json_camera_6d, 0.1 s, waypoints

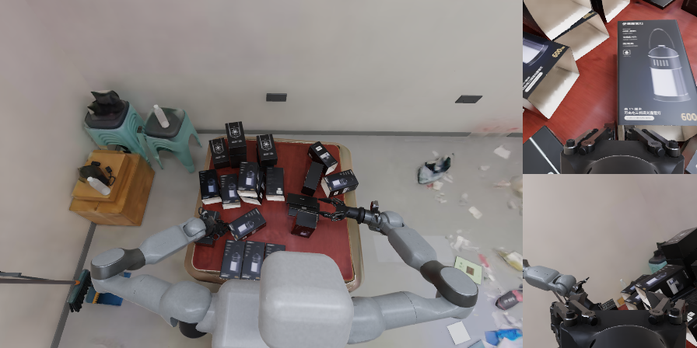R 256 141 1136, -96 -20 17, 26 -53 81, 89. L -165 281 1366, 47 10 88, 55 75 -38, 13. Camera 1368, 2 -48 -88
{"right": {"position": [0.256, 0.141, 1.136], "rotation": [0.069, -0.822, -0.565, 0.257, -0.533, 0.806], "gripper": 0.089}, "left": {"position": [-0.165, 0.281, 1.366], "rotation": [0.692, -0.659, -0.295, 0.549, 0.745, -0.378], "gripper": 0.013}}

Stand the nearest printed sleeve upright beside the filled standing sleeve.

{"right": {"position": [0.255, 0.142, 1.136], "rotation": [0.062, -0.825, -0.562, 0.254, -0.532, 0.808], "gripper": 0.089}, "left": {"position": [-0.166, 0.281, 1.366], "rotation": [0.691, -0.661, -0.292, 0.551, 0.744, -0.379], "gripper": 0.000}}
